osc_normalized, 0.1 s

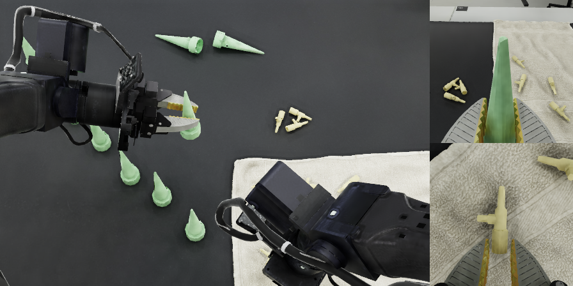R 155 -95 34, 10 14 -99, 80 -60 -1, 12. L 332 34 166, -2 -97 -26, -100 2 3, 17. Camera -15 1 716, 48 0 -88, -4 -100 -2

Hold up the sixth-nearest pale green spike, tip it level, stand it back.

[0.003, 0.004, 0.022, 0.002, -0.003, 0.002, 0.37, 0.000, 0.000, 0.000, 0.004, 0.189, 0.043, 1.00]
